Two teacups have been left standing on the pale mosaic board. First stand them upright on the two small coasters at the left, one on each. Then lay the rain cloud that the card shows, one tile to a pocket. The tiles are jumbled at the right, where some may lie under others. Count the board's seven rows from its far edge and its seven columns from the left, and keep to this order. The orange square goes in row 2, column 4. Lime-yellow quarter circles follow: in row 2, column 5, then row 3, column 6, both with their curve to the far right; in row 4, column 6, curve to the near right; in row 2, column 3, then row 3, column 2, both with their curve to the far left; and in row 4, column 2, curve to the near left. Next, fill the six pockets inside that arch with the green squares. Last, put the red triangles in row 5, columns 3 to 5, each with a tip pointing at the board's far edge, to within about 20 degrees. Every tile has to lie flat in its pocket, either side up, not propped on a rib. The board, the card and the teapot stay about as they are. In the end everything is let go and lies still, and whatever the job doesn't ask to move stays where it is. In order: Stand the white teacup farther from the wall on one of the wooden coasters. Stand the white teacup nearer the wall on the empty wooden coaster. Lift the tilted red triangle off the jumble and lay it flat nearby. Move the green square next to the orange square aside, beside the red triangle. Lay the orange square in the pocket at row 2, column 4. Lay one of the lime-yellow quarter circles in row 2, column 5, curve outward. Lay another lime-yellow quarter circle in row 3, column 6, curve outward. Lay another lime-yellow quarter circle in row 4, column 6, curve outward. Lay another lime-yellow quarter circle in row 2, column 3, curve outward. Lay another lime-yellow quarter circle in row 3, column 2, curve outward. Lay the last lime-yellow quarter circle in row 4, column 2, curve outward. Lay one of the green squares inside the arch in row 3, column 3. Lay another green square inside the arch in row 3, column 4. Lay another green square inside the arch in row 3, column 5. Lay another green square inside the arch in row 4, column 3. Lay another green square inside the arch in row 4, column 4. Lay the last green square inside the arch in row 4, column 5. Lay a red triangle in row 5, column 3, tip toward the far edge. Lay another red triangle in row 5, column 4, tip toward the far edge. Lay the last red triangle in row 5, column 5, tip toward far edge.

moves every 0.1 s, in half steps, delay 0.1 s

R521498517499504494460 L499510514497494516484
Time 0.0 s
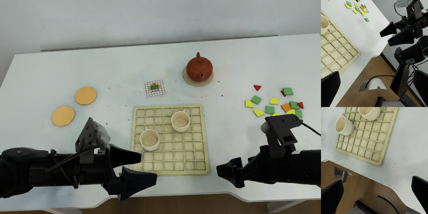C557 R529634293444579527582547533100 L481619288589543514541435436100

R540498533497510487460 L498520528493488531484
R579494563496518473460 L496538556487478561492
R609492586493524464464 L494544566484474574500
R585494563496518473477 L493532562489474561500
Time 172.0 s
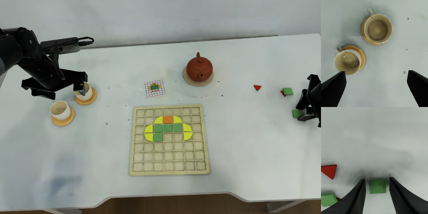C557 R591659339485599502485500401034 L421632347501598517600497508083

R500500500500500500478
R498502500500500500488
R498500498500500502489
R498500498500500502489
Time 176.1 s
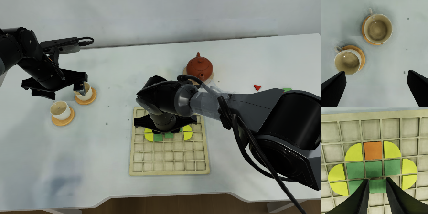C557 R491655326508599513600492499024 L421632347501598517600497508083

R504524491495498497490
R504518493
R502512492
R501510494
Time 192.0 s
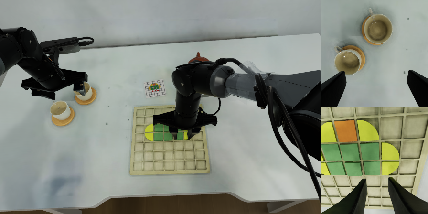C557 R503652321492599489600508497031 L421632347501598517600497508083

R644482553507548497500
R647488557509550498500
R647488557511548498500
R647488557509548498500
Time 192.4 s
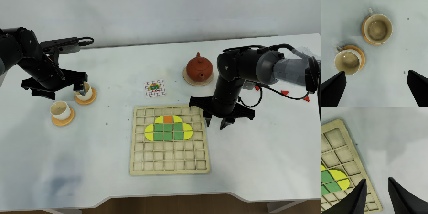C557 R527650328492599492595505470031 L421632347501598517600497508083

R647488557509548496500
R648488555507548495500
R648490554507548495500
R650488556507548495500
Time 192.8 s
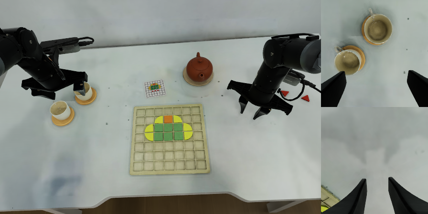C557 R553649336493600496583503445031 L421632347501598517600497508083

R649488558508550493500
R649490558506548493500
R649492552501548494500
R638494545499544496500
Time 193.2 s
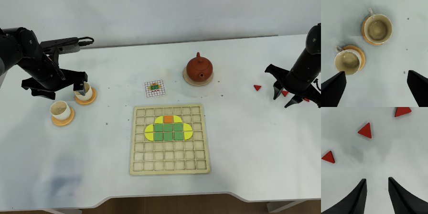C557 R578649346496600501564503423031 L421632347501598517600497508083

R624496540499540496500
R593510532501530496500
R568522527501522496500
R538526516500512498500
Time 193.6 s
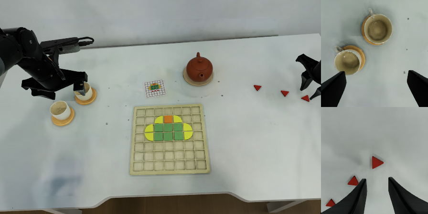C557 R597650352499600501546502411031 L421632347501598517600497508083

R518522512
R508508510
R506498511
R506496511
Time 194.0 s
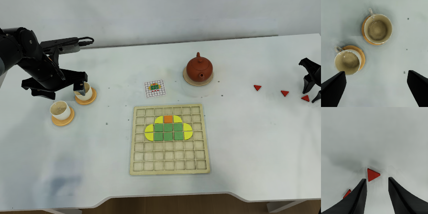C557 R600654352499600499543500410031 L421632347501598517600497508083

R506496511
R506496511
R504496511
R503496507
R501496504
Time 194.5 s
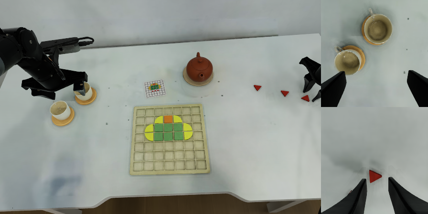C557 R601654353500600501543501410031 L421632347501598517600497508083

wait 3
R500510500
R502520502
R500526502
R498528500498500502500
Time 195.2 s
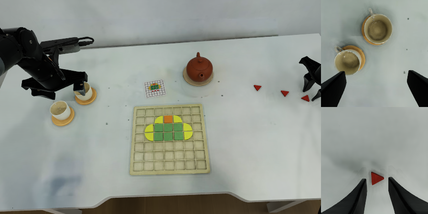C557 R601655354500600502543501410031 L421632347501598517600497508083

R496524499
R496520497
R496512497
R496506497
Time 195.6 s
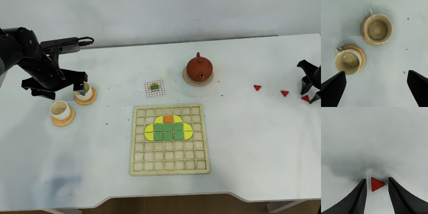C557 R601658354500600501542501409031 L421632347501598517600497508083

R496504497
R496504497
R497504495
R497504495
R496504497
R496502497
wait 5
R498500500500500500478
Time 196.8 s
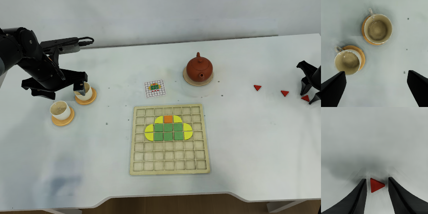C557 R601659353500600501542501409031 L421632347501598517600497508083

R498500500500500500478
R498500502500500500489
R500500502500498500491
R500500502500498500491
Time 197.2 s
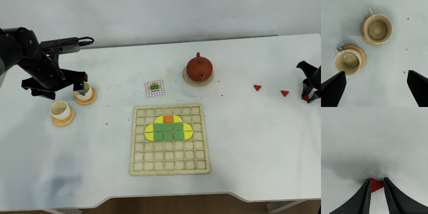C557 R601659353500600500542501409019 L421632347501598517600497508083

R500500502500500500491
R496476499
R494452499
R453440488501492496490
R413434476503486495490
R374456459504480491490
R357478452502476488490
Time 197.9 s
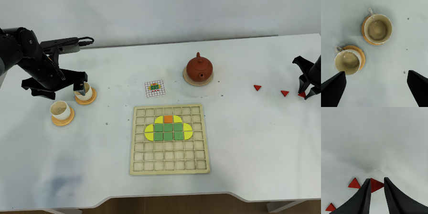C557 R592651351501600501546501411019 L421632347501598517600497508083

R353490453504476489490
R354492455506476489490
R354492455508478489490
R356492456509478488490
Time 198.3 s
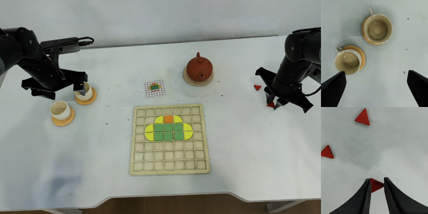C557 R566650342506600502559498419019 L421632347501598517600497508083

R356492456509478488490
R356494454508478489490
R356494454508478489490
R356494454508478489490
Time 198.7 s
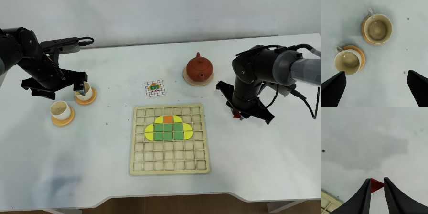C557 R540649333510599507569498428019 L421632347501598517600497508083

R354496455508478489490
R356496454507478487490
R358496454507478487490
R360496454507478487490
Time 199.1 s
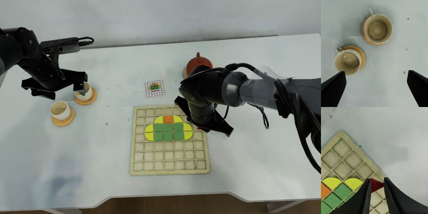C557 R513649325513598513579498438019 L421632347501598517600497508083

R374498459506482489490
R387498462506484489490
R417512475506488491490
R440524483506490493490
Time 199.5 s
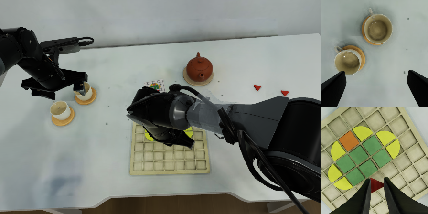C557 R490650317514597517585497448019 L421632347501598517600497508083

R473528494506494493490
R493522503503498495490
R504510509
R502500511
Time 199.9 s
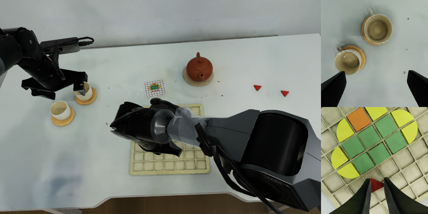C557 R484655315516597519587495451019 L421632347501598517600497508083

R502496511
R502496511
R502496511
R502496511
R500496510
R500496508
